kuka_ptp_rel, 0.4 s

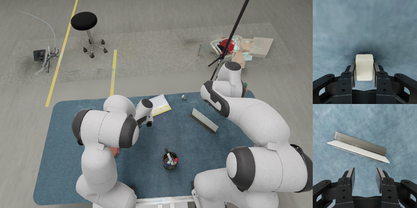R joints 3 -17 -13 -143 -5 126 -23, 428 -327 255, 0 0 -100, -48 -88 0, 32. L joints -26 16 9 -144 31 146 -11, 402 178 25, -7 37 -93, -98 -18 0, 24. Camera -108 28 1192, 52 -2 -85, -7 -100 -2

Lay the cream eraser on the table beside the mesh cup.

R: GRIP(32.6)
L: PTP_REL {A1 -0.28, A2 -4.07, A3 -0.76, A4 -0.56, A5 -1.92, A6 -3.54, A7 1.33}
L: GRIP(0.3)
